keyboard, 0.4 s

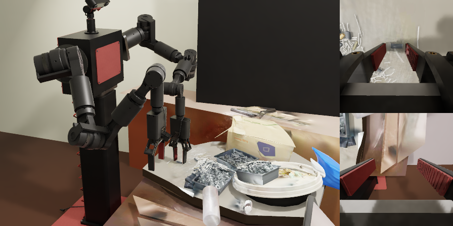R -50 695 1338, -2 100 2, -35 1 -94, 86. L 50 891 1775, 1 100 1, -83 0 56, 44. Camera 912, 0 34 94, 100 0 0

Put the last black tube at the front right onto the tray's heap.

L> d2 f3 w1 x1
